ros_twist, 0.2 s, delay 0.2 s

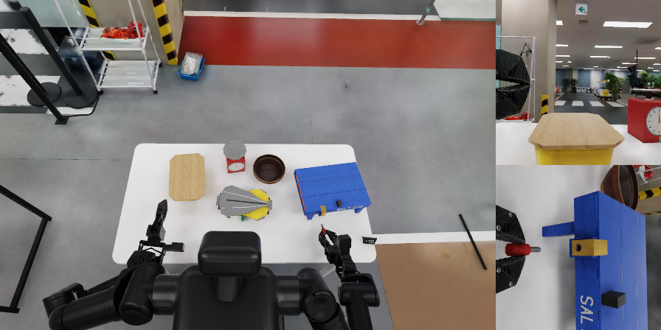R 309 -409 64, 81 11 -58, 14 -99 0, 15. L 411 305 163, 99 -10 0, 0 -1 -100, 0. Camera -88 -32 1374, 49 -2 -87, 0 -100 2

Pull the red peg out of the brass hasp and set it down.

right_twist: {linear: {x: 0.003, y: 0.004, z: -0.042}, angular: {x: -0.01, y: 0.07, z: 0.02}}
right_gripper: {position: 0.000}
left_twist: {linear: {x: 0.000, y: -0.002, z: 0.001}, angular: {x: 0.00, y: 0.00, z: 0.00}}
left_gripper: {position: 0.000}
